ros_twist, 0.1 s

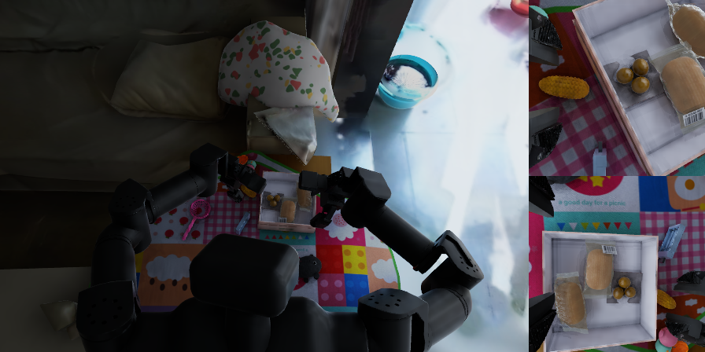R 419 -174 124, 3 36 -93, 100 -7 0, 82. L 527 34 39, 9 -25 -97, -85 49 -20, 48. Camera -39 -16 1307, 44 -1 -90, 1 -100 1

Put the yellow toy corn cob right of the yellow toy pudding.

right_twist: {linear: {x: 0.000, y: 0.000, z: 0.000}, angular: {x: 0.00, y: 0.00, z: 0.00}}
right_gripper: {position: 0.082}
left_twist: {linear: {x: 0.007, y: -0.012, z: -0.058}, angular: {x: 0.00, y: 0.00, z: 0.00}}
left_gripper: {position: 0.044}
